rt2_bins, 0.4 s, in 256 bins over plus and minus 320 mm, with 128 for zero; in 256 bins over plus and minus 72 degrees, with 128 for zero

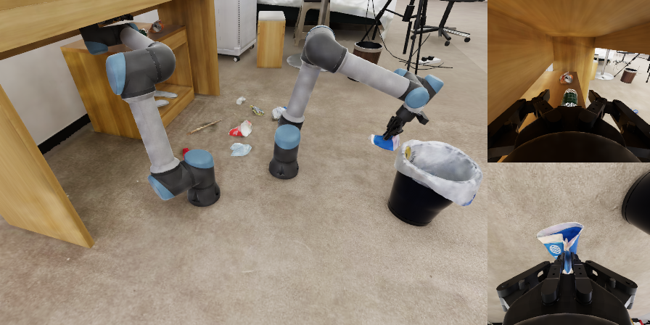R -167 -664 187, 19 28 -94, -80 60 2, 13. L 680 334 627, 74 -63 -24, -65 -76 0, 85. Camera -853 399 885, 71 -32 -63, -41 -91 0

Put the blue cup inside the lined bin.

0 131 125 127 128 127 129 255 127 127 127 128 128 128 1
